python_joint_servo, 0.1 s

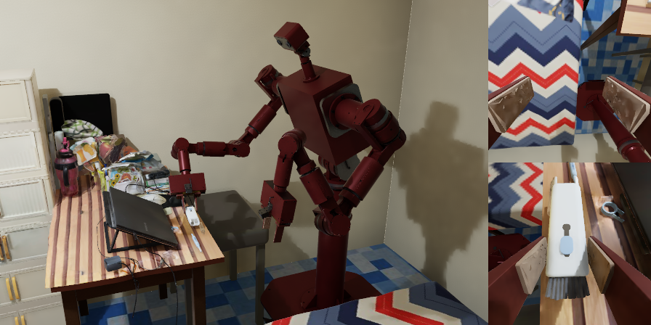R joints 159 -96 -81 -52 31 93 -82, 612 -92 39, 9 67 -74, 99 -13 0, 38. L joints 21 80 -67 -112 -38 138 -44, 480 384 154, 13 -6 -99, 0 -100 6, 74. Base. Camera 1026 1528 841, -35 -87 -34, -93 37 0
right.servo_j([2.781, -1.679, -1.419, -0.907, 0.549, 1.619, -1.423])
right.gripper.move(0.038)
left.servo_j([0.372, 1.401, -1.178, -1.956, -0.672, 2.413, -0.769])
left.gripper.move(0.074)
base.move(0.000, 0.000, 0.000)

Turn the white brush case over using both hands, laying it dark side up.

right.servo_j([2.784, -1.685, -1.365, -0.962, 0.594, 1.671, -1.364])
right.gripper.move(0.000)
left.servo_j([0.381, 1.417, -1.133, -1.989, -0.712, 2.315, -0.866])
